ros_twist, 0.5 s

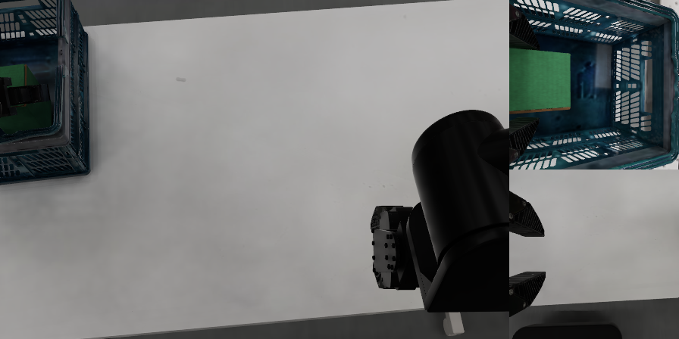R 323 -170 188, 28 -3 -96, -95 10 -29, 42. L 660 362 101, 55 2 -84, 3 -100 -1, 78. Camera 146 19 905, 39 -4 -92, -11 -99 0

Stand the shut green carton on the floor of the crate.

right_twist: {linear: {x: 0.000, y: 0.000, z: 0.000}, angular: {x: 0.00, y: 0.00, z: 0.00}}
right_gripper: {position: 0.042}
left_twist: {linear: {x: -0.018, y: 0.004, z: 0.070}, angular: {x: 0.00, y: 0.00, z: 0.00}}
left_gripper: {position: 0.078}
